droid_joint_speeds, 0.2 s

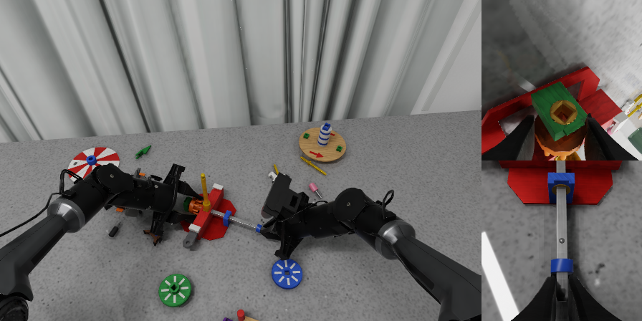R joints 11 94 -59 49 42 -86, 354 -124 29, 30 56 -77, 88 -47 0, 8. L joints -19 115 -91 -47 48 -49, 431 30 30, 20 -66 -72, 74 -38 56, 34. Camera 2 -30 654, 66 -7 -75, -10 -99 0

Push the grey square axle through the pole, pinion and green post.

[0.05, 0.03, -0.03, -0.01, -0.03, 0.05, 1.00, 0.00, 0.00, 0.00, -0.02, 0.00, 0.03, 0.69]
